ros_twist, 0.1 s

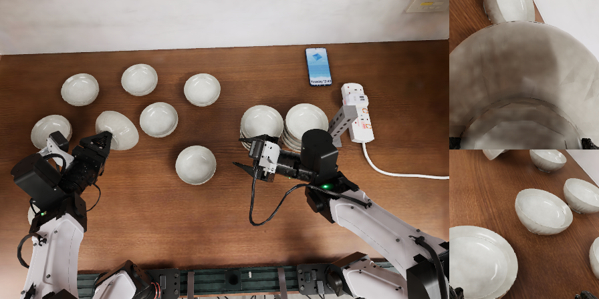R 294 -15 175, 38 88 -27, 90 -30 30, 51. L 337 321 168, 88 -24 -42, 26 -49 83, 57. Camera 66 24 793, 36 0 -93, -4 -100 -1

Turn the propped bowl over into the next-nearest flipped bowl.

right_twist: {linear: {x: 0.010, y: -0.080, z: 0.084}, angular: {x: 0.67, y: 0.30, z: 0.27}}
right_gripper: {position: 0.052}
left_twist: {linear: {x: -0.001, y: -0.286, z: 0.057}, angular: {x: -0.73, y: -0.20, z: -0.95}}
left_gripper: {position: 0.016}
